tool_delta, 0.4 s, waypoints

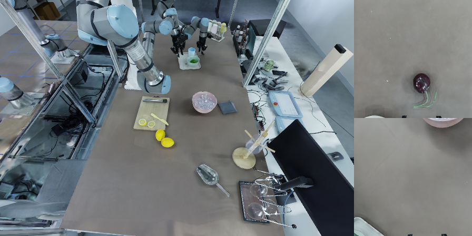R 31 725 1160, 23 97 -4, -76 15 -63, 36. L 269 954 1588, 0 100 0, 66 1 -75, 38. Camera 1008, 0 81 58, 100 -1 0

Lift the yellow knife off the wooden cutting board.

R509507491500501498501 L500500500500500500499
